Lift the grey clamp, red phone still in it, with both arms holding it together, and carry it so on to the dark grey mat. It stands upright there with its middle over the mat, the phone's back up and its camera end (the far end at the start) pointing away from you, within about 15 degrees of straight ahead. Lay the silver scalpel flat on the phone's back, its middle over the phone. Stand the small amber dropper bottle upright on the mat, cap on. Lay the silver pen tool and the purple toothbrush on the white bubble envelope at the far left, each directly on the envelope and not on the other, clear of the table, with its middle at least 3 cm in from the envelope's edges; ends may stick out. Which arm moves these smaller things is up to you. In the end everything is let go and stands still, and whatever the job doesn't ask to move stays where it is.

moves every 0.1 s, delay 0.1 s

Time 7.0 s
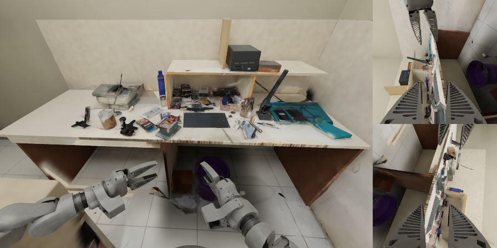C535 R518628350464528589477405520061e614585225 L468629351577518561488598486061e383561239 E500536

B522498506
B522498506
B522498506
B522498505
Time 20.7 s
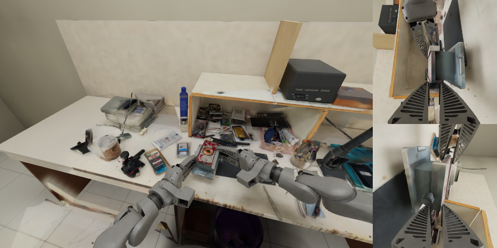C535 R538632380435528571471405511026e625573248 L510631366552518584494598483024e412595231 E500536

R513500509500496501490 L516501503500496500490
R508500507e495507505 L511501502
R507500507501498500490e494508506 L510502502500497500490
R510502507500497500490 L513504501499496500490
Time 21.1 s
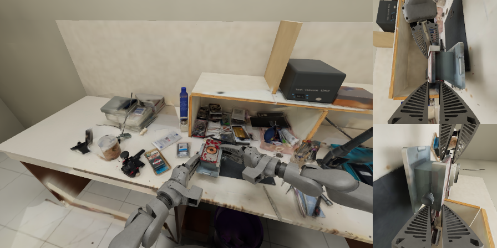C535 R542632383432527568471405509026e624574251 L515631367548518586495598483024e418599231 E500536

R511502507500496500490 L515503502499496500490
R511501509500496500490 L515503503500496500490
R511503509500496500490 L515504503500496500490
R509502508500497501490 L512503502500497500490
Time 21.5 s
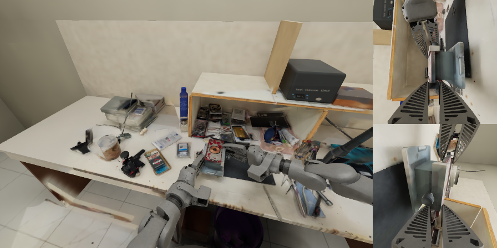C535 R547633385428528564470405508026e622576256 L520632367543518589496598482024e425602231 E500536

R509502508500497501490 L512504503500497500490
R510504508500497500490 L514506503500496500490
R508502507 L511504503500497500490
R507502507500498501490 L510504503500497500490
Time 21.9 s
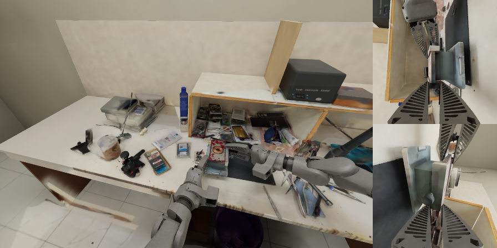C535 R550635387425528560470405507026e620578262 L525634368539518590497598481024e433604232 E500536

R508505507500497501490 L512507502500497501490
R506503507 L509505502
R505503507501498501490 L508505503501498500490
R507507507501497501490 L510509502501497500490
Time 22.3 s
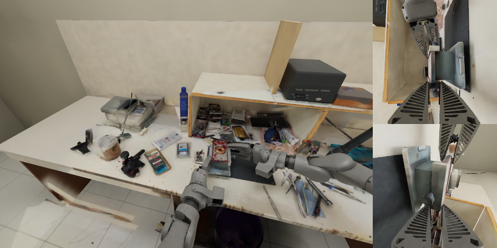C535 R553637389423528558470405505026e617579267 L528636369535518592498598481024e438606233 E500536

R505505506 L508507501
R501502505 L503504502
R500503503 L502505501
R500505502 L502506499
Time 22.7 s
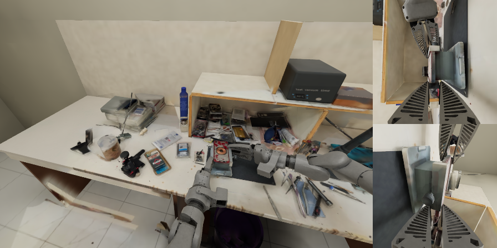C535 R555639390422527556470405504026e613580272 L530639370533518593498598482024e442606234 E500536

R500504502 L502505499
R500504502 L502504499
R500503502 L502504499
R500503501500501500526 L502503499499500500527
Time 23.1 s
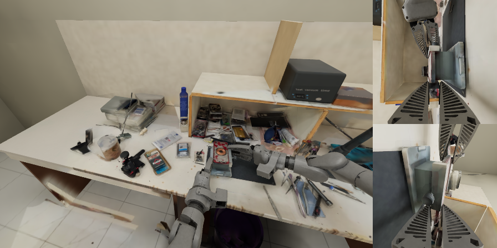C535 R555640390421527556470405504026e612580273 L530640370533517593498598482024e442606234 E500536

R500503501499501499526 L502503499499500500527
R501503501499501499519 L502503499499500500519
R504504501 L502503498
R504504501 L501503498
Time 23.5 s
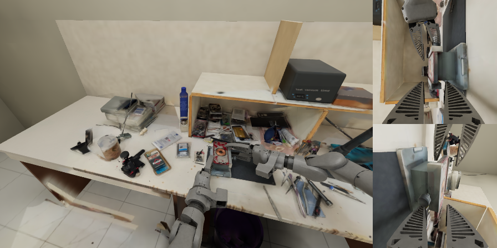C535 R553640390421527555471405504049e612581273 L530640370533517593498598482049e442606234 E500536

R504504501 L500503499
R503502502 L500502500
R506498498 L498500494
R510495494 L496497489
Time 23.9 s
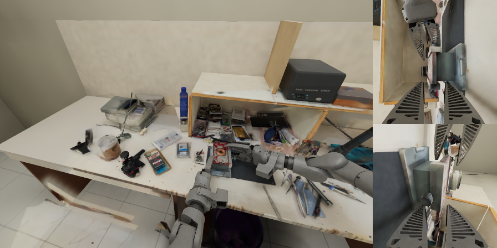C535 R554641390422527556470405505050e613580272 L530640370533518593498598482050e442606234 E500536

R512494492 L495495486
R511493491 L495495486
R508493491 L496495487
R507486490 L496487487
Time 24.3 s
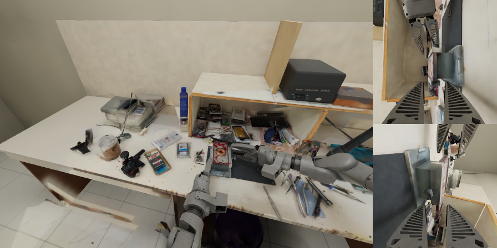C535 R559639388422528557469405505050e616578270 L529639365533518593498598481050e440606230 E500536

R508477490 L495478487
R508465491500499500480 L496462490501500501509
R505454492500499500480 L497451492501500501509
R502471493499499500491 L498466496501500500505
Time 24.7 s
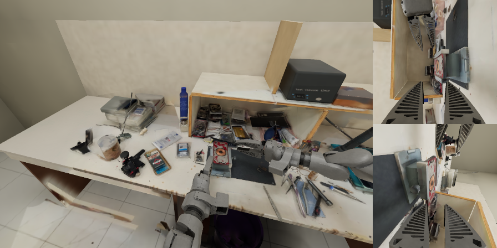C535 R563626386422526557471404504034e622573266 L527629361533519593497598481055e438605226 E500536

R500495493 L498488499
R498502496 L499498500
R498501497 L499498500
R498501497 L499498500
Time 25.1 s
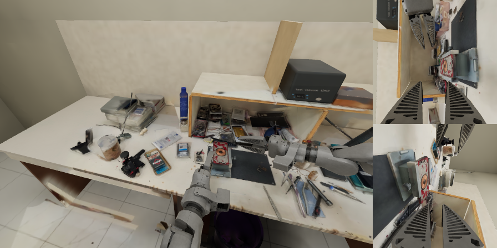C535 R563622385422527557470405504029e625570264 L527623360533518593498598481057e437604225 E500536

R498501498
R498501498
R498500499
R499500499
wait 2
L485500504500497499500e496499497
L443498513499490498500e486495489
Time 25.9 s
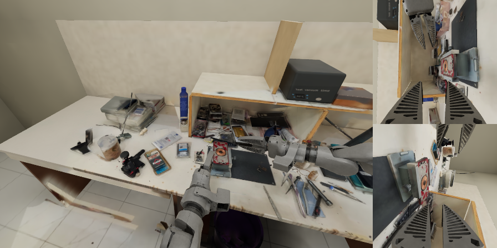C535 R563622385422527556470405505029e625570264 L525623360532518593498598482057e434603223 E500536

L393494520498481496500e474488480
L358486516499476496500e465482472
L344474505502474496500e460475468
L352462494504476497500e460471469
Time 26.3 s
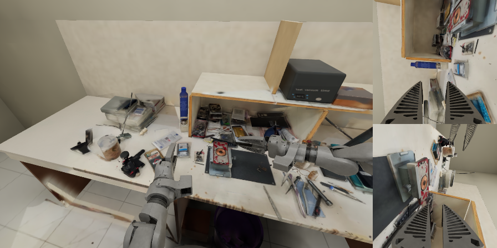C535 R563622385422527556470405505029e625570264 L479617368506517598507598483057e426599216 E500536

L377456487504481498500e464470473
L411458485504486499500e472473480
L450472488503492500500e483482488
L482490494e493492494
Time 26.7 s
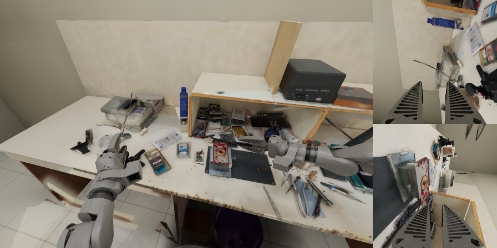C535 R563622385422527556470405505029e625570264 L434600364481510598512599492057e413589207 E500536

L497500498
L500502500
hold
hold
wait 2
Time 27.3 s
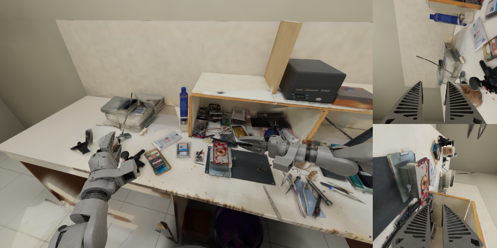C535 R563622385422527556470405505029e625570264 L431599363480510597512599493057e412587206 E500536

hold
hold
R497500500e499501500
R488499500500500503500e497505498
R477495501501501507500e495511495
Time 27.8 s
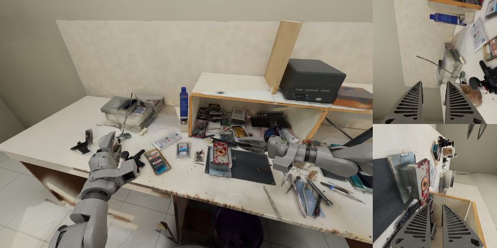C535 R562622384421527556471404505029e624570263 L431599363480510597512599493057e412587206 E500536

R466491501501503511500e492517491
R459491498499504515500e489521485
R456492494497506518500e486525481
R459488495496508521500e484528475
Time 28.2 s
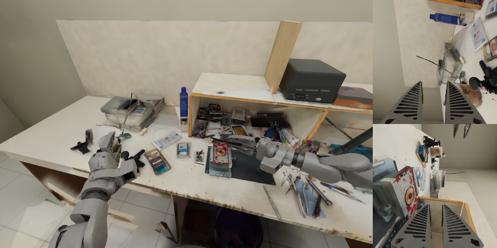C535 R548617383420513559489401506029e621577259 L431599363480510597513599493057e412587206 E500536

R466489493493510523500e481529469
R476490493490513524500e479528461
R489494492487516526500e477526453
R503501489484518527500e475522447
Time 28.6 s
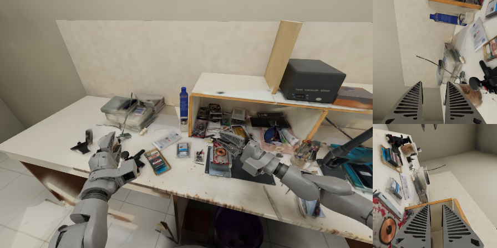C535 R536610382429494570523404515029e614587246 L431599363480510597513599493057e412587206 E500536

R519509487482519526500e473517442
R532520482479520526500e472511437
R543530475476521525500e471503434
R550538467475521524500e471495432
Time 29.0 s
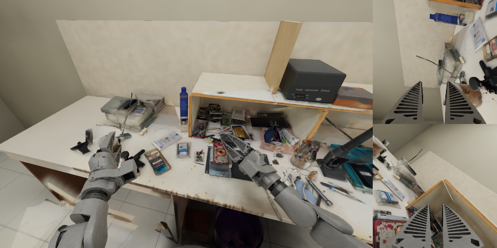C535 R545611378454492588562426526029e604592224 L431599363480510597513599493057e412587206 E500536

R553544458475520523500e471487433
R554547449475519521500e471480435
R552547441475518519500e472473438
R547545435476516518500e473467442
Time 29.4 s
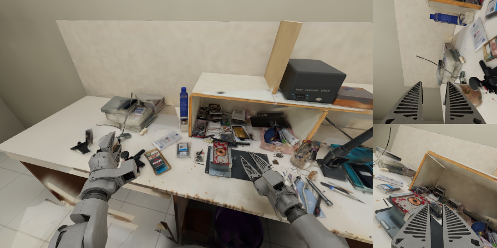C535 R567625362479513597588459525029e594587199 L431599363480510597513599493057e412587206 E500536

R541539432478515516500e475464448
R535533432479513514500e477462454
R528527435481511512500e479461461
R522520441484509510500e481464468
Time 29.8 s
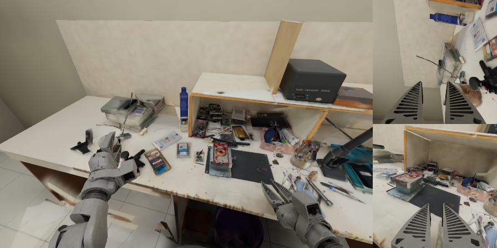C535 R582637338491538592598486515029e585574180 L431599363480510597513599493057e412587206 E500536

R517515448487507508500e483467475
R513511457489506506500e486472481
R509507468491504504500e490479487
R505504481495502502500e494487492
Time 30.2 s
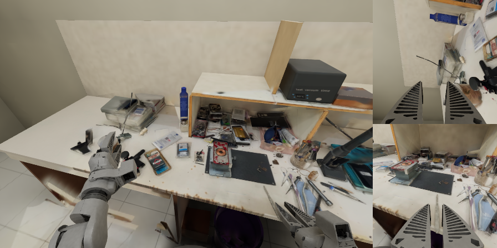C535 R588642320495551586600499507029e579562170 L431599363480510597513599493057e412587206 E500536

R504503491e497495497
R503502497
R503501499
R503501499
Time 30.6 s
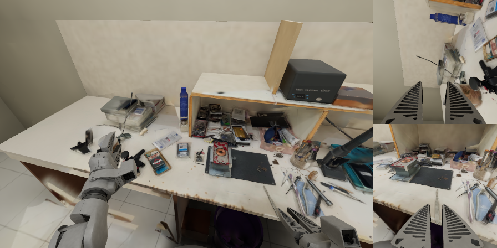C535 R588643317495554584600500506029e578560169 L431599363480510597513599493057e412587206 E500536

R503501499
R503501499
R503500499
R502500500
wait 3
R500507507e502510505
R500520523e506530517
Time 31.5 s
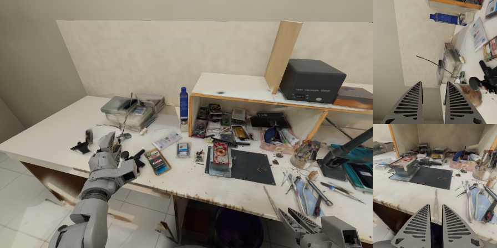C535 R589643317495554584600500506029e578561170 L431599363480510597513599493057e412587206 E500536

R498530537e511545529
R499523537e510539528
R499509521e506520516
R499502508
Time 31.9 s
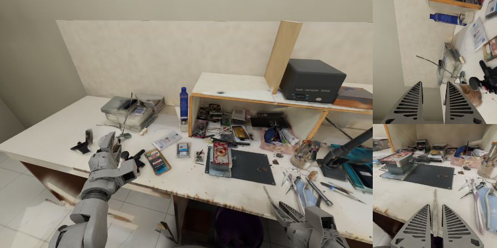C535 R589652328495554584600500506029e581573177 L431599363480510597513599493057e412587206 E500536

R499502501
R499502500
R498502499
R498502500
hold
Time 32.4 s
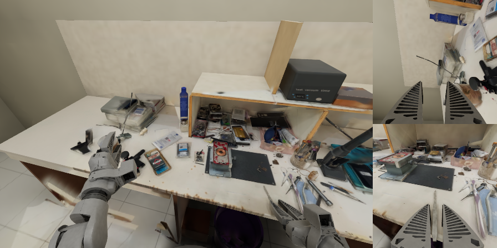C535 R589652329495554584600500506029e581574178 L431599363480510597513599493057e412587206 E500536

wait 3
R500501500
R500502500
R500502500
R500502500
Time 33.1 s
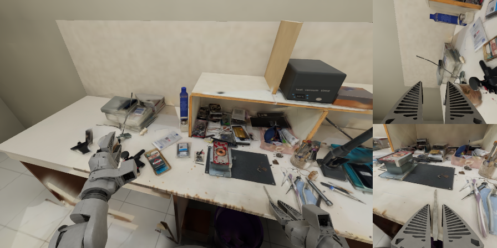C535 R589653329495554584600500506029e581574178 L431599363480510597513599492057e412587206 E500536

R500502501
hold
R500500500
hold
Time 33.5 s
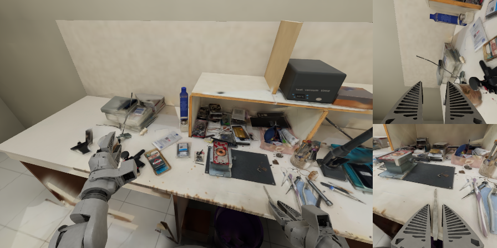C535 R589654329495554584600500506029e581574179 L431599363480510597513599492057e412587206 E500536

hold
hold
R500500500500500500471
R500500500500500500471
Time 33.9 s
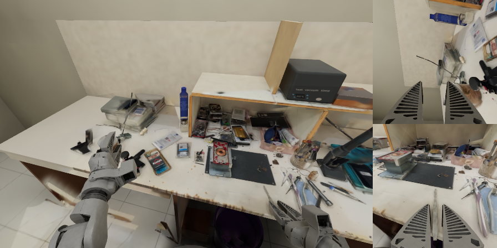C535 R589654329495554584600500506020e581574179 L431599363480510597513599492057e412587206 E500536

R500500500500500500490
R500500500500500500495
R500500500500500500495
R500500500500500500495
R500491500
R500482500
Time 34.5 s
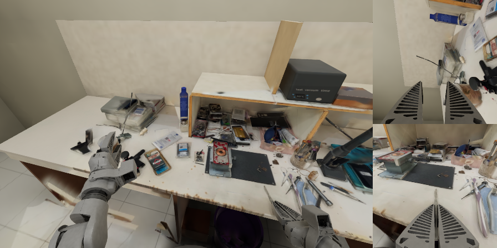C535 R589653329495554584600500506005e581574179 L431599363480510597513599492057e412587206 E500536

R493468510
R485459519
R480453524
R480452526
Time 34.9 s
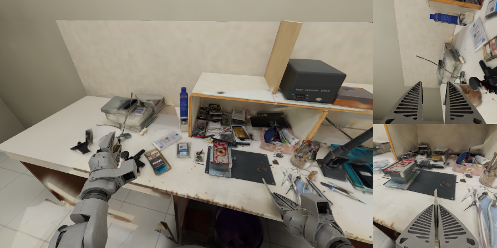C535 R585641333495555584600500505005e582575180 L431599363480510597513599492057e412587206 E500536

R481452526
R481451527
R481450528
R481449528
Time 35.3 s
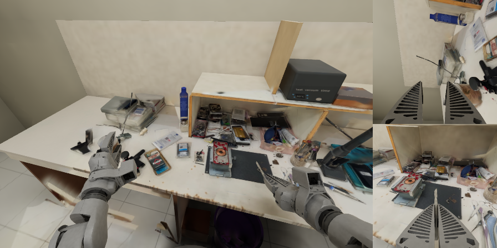C535 R576624342495556583600501506005e584585190 L431599363480510597513599492057e412587206 E500536

R490466519
R499482511e504510519
R502495503e508500503
R502498501
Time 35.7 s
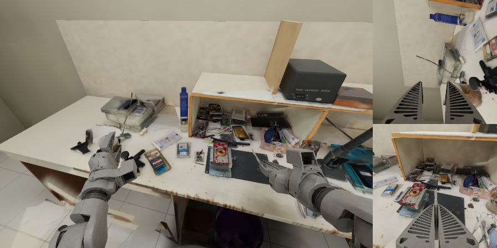C535 R572613348495555584600500506005e582596204 L431599363480510597513599492057e412587206 E500536

R502499500
hold
hold
hold
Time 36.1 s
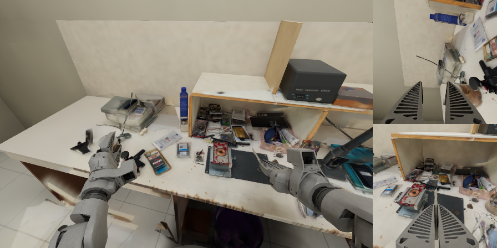C535 R572613348495554584600500506005e583596205 L431599363480510597513599492057e412587206 E500536

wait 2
R497502505e499504506
R489508519500500503495e497510518
R477515536501499504495e496516534
R466520549501497504495e495519545
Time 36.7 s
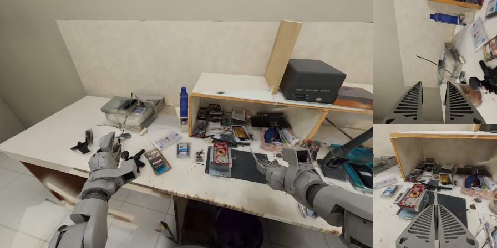C535 R569616352494555584600503506005e582598210 L431599363480510597513599492057e412587206 E500536

R459520556501496502495e495519553
R455518556501496499495e495515556
R458515551502495496495e496510552
R467510541502496495495e498506543
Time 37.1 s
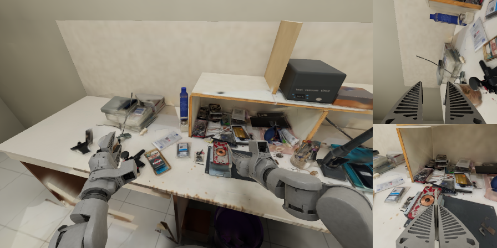C535 R551627371487555583599505512005e580604227 L431599363480510597513599492057e412587206 E500536

R480504526501497496495e499503529
R493498514e500501515
R499498505
hold
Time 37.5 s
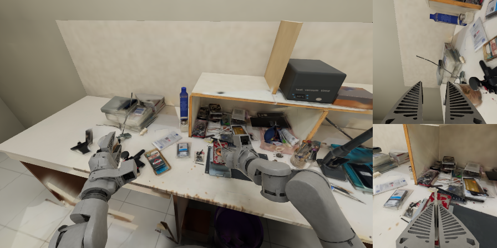C535 R544628380487554583599501515005e579606237 L431599363480510597513599492057e412587206 E500536

R498502499
R498502499
R499502499
hold
hold
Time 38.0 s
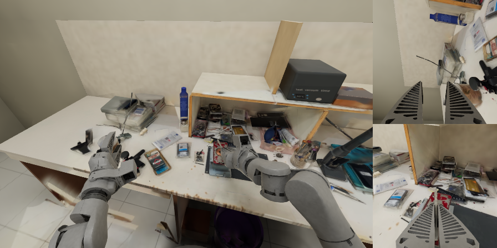C535 R544629380487554583599500516005e579606238 L431599363480510597513599492057e412587206 E500536

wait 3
R500504502
R499507503
R498507505
R497507506
R498507504
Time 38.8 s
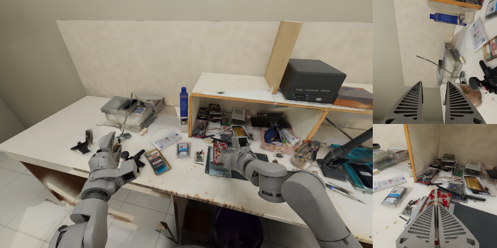C535 R544632381487555582599499516005e580605238 L431599363480510597513599492057e412587206 E500536

R498507503
R499506501
R499505500
R499503500500500501518
